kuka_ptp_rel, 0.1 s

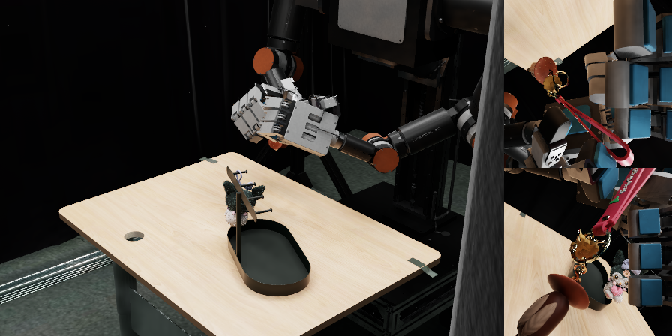R joints 113 -99 -3 43 -94 -89 2, 367 -40 215, 25 85 -47, -96 28 0, 23, tips -100 -68 134, -94 -104 131, -68 -119 127, -41 -132 122. L joints -85 -111 -69 61 -149 -48 -67, 376 -28 257, -30 -87 -39, 95 -32 -2, 0, tips -99 73 130, -85 92 118, -48 86 86, -23 101 75. Camera 1582 1262 917, -59 -69 -42, -76 65 0

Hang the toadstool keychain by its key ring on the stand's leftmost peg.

R: PTP_REL {A1 -0.21, A2 1.33, A3 0.26, A4 2.12, A5 -0.40, A6 0.10, A7 -0.78}
R: GRIP(30.9)
R: SET_thumb({thumb_x -0.2, thumb_y 1.1, thumb_z 0.8})
R: SET_index({index_x -0.8, index_y -1.2, index_z 0.8})
R: SET_middle({middle_x -0.8, middle_y -1.3, middle_z 0.8})
R: SET_ring({ring_x -0.7, ring_y -1.3, ring_z 0.9})
